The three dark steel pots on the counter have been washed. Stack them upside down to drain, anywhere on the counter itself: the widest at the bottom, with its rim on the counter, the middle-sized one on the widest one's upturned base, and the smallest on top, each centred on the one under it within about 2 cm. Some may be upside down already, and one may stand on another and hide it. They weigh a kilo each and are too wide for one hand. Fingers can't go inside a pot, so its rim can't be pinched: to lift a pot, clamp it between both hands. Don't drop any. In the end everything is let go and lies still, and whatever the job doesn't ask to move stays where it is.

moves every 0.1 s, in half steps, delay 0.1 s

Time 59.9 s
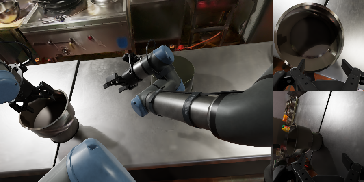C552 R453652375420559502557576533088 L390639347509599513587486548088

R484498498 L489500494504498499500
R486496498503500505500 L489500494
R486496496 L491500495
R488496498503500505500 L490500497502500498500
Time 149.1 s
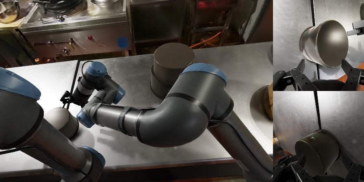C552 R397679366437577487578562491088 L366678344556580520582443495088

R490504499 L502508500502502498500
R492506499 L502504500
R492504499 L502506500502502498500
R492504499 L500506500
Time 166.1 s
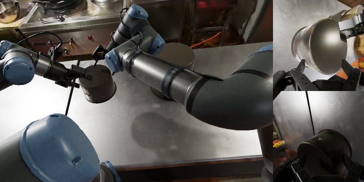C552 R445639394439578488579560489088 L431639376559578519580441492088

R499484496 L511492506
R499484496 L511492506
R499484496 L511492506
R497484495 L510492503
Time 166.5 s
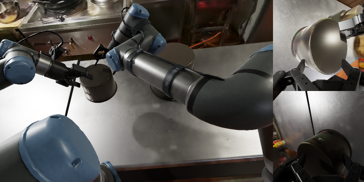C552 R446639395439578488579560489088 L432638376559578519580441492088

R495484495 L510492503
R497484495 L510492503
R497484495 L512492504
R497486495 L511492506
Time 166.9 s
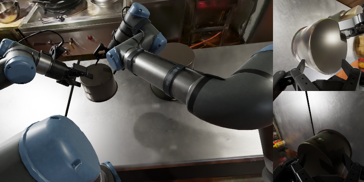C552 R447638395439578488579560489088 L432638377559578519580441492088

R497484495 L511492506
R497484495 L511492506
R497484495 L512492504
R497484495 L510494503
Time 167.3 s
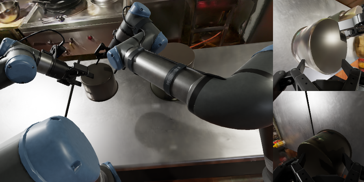C552 R448638395439578488579560489088 L433637377559578519580441492088

R495486493 L508494503
R493486493 L508494503
R493486493 L506494503
R493488493 L506494503
R493488493 L506494503
R493488493 L506496503
R493488493 L506496503
R493488493 L506496503
R493488493 L506496501
R493488493 L506496501
R493488493 L506496501
R493488493 L506496501
R493488493 L506496503
R499484496 L514492504
R504482499 L519490507
R510478501 L525486510
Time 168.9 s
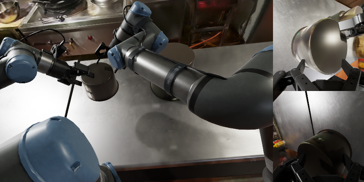C552 R449637396439578488579560489088 L434637377559578519580441492088

R510478501 L525486512
R510478501 L525486512
R510478501 L525486512
R510478499 L523484511
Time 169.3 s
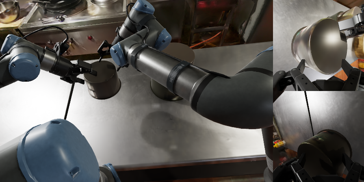C552 R452636397439578488579560489088 L437635379559578519580441492088

R510478499 L525486510
R510478499 L525486510
R510480501 L525486510
R510478501 L525486512
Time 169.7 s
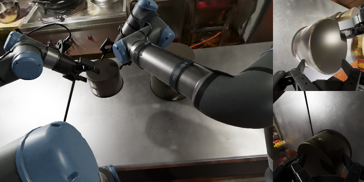C552 R455634399439578488579560489088 L441634380559578519580441492088

R510478501 L525486512
R510478501 L525486512
R510478501 L525486510
R510478501 L525486510
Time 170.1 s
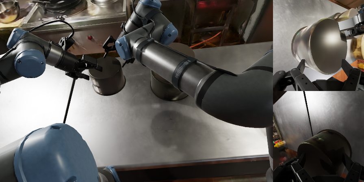C552 R458633400439578488579560489088 L444632382559578519580441492088

R510478501 L525486510
R510478501 L523486511
R510480501 L525486510
R510478501 L525486510
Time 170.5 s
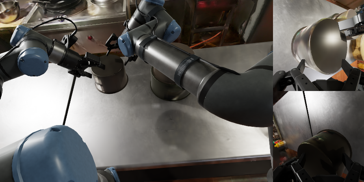C552 R461631401439578488579560489088 L447631383559578519580441492088

R510478501 L525486510
R510478499 L525486512
R510480499 L525486510
R510478501 L525486510
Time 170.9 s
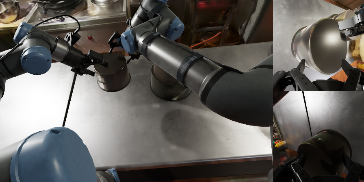C552 R464630403439578488579560489088 L450629384559578519580441492088

R510478501 L525486510
R510478501 L525486512
R510482501 L525486510
R510480501 L525486510
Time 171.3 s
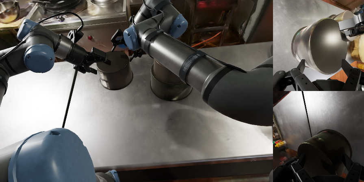C552 R468629404439578488579560489088 L453628386559578519580441492088

R510480501 L525486510
R510480501 L525486510
R510480501 L525486510
R510480501 L525486510
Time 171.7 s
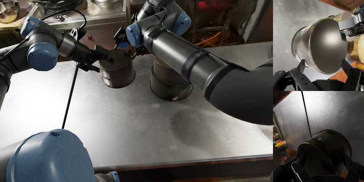C552 R471627406439578488579560489088 L457626387559578519581441492088

R510480501 L525486510
R510480501 L525486510
R510480501 L525486510
R510480501 L525486510
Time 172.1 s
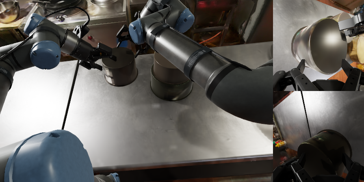C552 R474626407439578488579560489088 L460625388559578519581441492088

R510480501 L525486510
R510480501 L525486510
R510480501 L525486510
R510480501 L525486510
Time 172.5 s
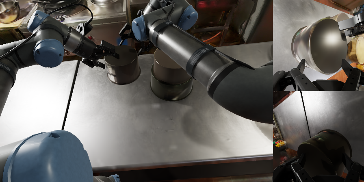C552 R477624408439578488579560489088 L463624390559578519580441492088

R510482501 L525488510
R510482501 L525488510
R510482501 L525488510
R510482501 L525486510
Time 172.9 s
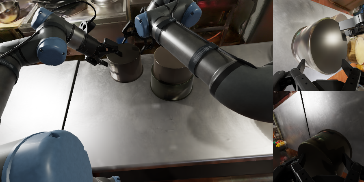C552 R481623409439578488579561489088 L466623391559578519580441492088

R510482501 L525486510
R510484501 L525486508
R510486501 L525488508
R510486503 L525488508
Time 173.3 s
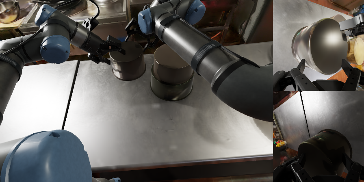C552 R484621411439578488579561490088 L470621392559578519580441492088

R510486503 L525488510
R508486503 L525488510
R510486501 L525488510
R510486503 L525488510
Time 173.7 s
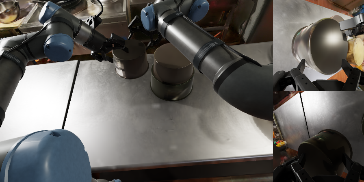C552 R487620412439578488579561490088 L473620394559578519580441492088

R510486503 L525486508
R508488503 L525488508
R508488501 L525488508
R510488501 L525488510
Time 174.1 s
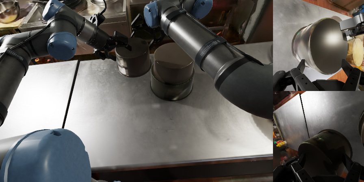C552 R491619413438578488579561490088 L476619395559578519580441492088

R510486503 L525486510
R510486503 L525486510
R510488503 L525488508
R510488501 L525488508
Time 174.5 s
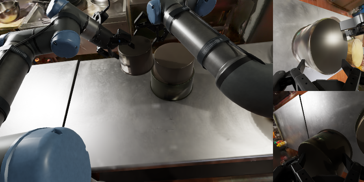C552 R494618415438578488579561490088 L480618396559578519580441492088

R510488503 L525488508
R510488503 L525488510
R510488503 L525488508
R510488503 L527488508
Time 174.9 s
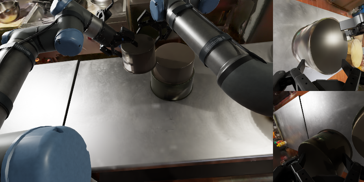C552 R497617416438578488579561490088 L483617398559578519580441492088

R510488503 L525488508
R510488503 L525488508
R510488503 L525488508
R510488503 L527488508
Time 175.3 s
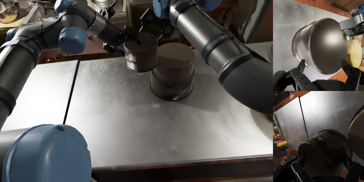C552 R501616417438578488579561490088 L486616399559578519580441492088

R510490503 L527490510
R510490503 L525490508
R510488503 L525488508
R510488503 L525488508
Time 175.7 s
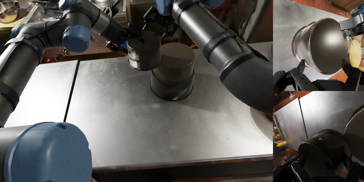C552 R504615419438578488579561490088 L490615400559578519580441492088

R510490503 L525488508
R502492500 L519492507
R502492500 L518490505
R502492500 L518490505
